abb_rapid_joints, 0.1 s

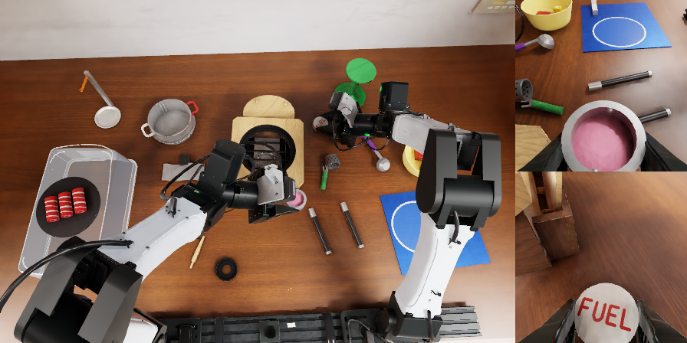R joints -7 133 83 -12 -55 -58, 498 -167 28, 36 79 -50, 91 -41 2, 39. L joints -29 95 46 5 50 37, 260 -54 125, 0 -90 -44, -100 0 1, 44. Camera 67 26 796, 36 -1 -93, -4 -100 0
T_ROB_R: MoveAbsJ [-6.7,132.8,82.8,-12.4,-55.0,-58.0], vmax, fine, tool0;
T_ROB_R: g_MoveTo 39.4;
T_ROB_L: MoveAbsJ [-29.4,95.4,45.8,4.6,49.9,37.3], vmax, fine, tool0;
T_ROB_L: g_MoveTo 43.9;

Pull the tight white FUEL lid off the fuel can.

T_ROB_R: MoveAbsJ [-7.2,133.2,82.7,-12.4,-54.8,-57.5], vmax, fine, tool0;
T_ROB_R: g_MoveTo 0.0;
T_ROB_L: g_MoveTo 0.0;
